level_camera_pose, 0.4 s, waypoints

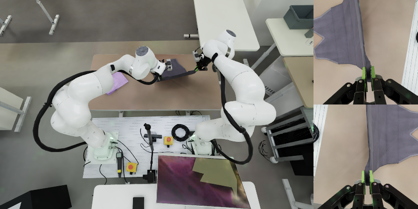R 304 917 703, -35 94 -1, -25 -8 97, 11. L 29 916 630, 31 94 16, 24 8 -97, 11. Camera 1150, 0 91 41, 100 0 0
R576729426465594499475492597011 L507729408531594516524508403011

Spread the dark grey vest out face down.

R579739413463593505475485596000 L510739395531594517524509403000
